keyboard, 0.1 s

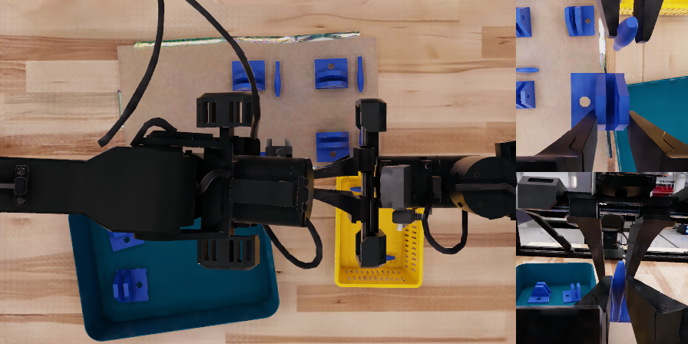R 50 674 -31, -100 6 -1, -1 -4 100, 8. L -11 699 -27, 26 96 0, 0 0 -100, 20. Camera 857, 0 100 -3, 100 0 0

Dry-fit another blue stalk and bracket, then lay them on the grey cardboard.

R> s1 x8 L> x11
